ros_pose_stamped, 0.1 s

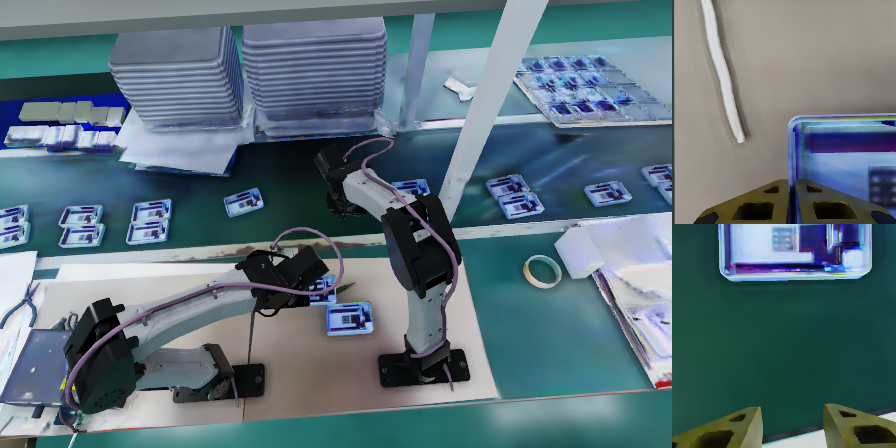R 405 -96 81, 39 -10 -92, -19 -98 2, 27. L 171 62 93, 38 0 -92, -1 -100 -1, 2. Camera -152 -45 878, 54 -1 -84, -6 -100 -3
right_pose: {position: {x: 0.4053, y: -0.0961, z: 0.0806}, orientation: {x: 0.974, y: -0.093, z: 0.203, w: 0.032}}
right_gripper: {position: 0.0269}
left_pose: {position: {x: 0.1711, y: 0.0618, z: 0.0927}, orientation: {x: -0.981, y: 0.005, z: -0.194, w: 0.004}}
left_gripper: {position: 0.0018}

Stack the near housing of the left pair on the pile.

right_pose: {position: {x: 0.4711, y: -0.0808, z: 0.0835}, orientation: {x: 0.972, y: -0.106, z: 0.209, w: 0.028}}
right_gripper: {position: 0.0261}
left_pose: {position: {x: 0.1314, y: 0.0115, z: 0.0984}, orientation: {x: -0.977, y: -0.020, z: -0.210, w: 0.007}}
left_gripper: {position: 0.0000}
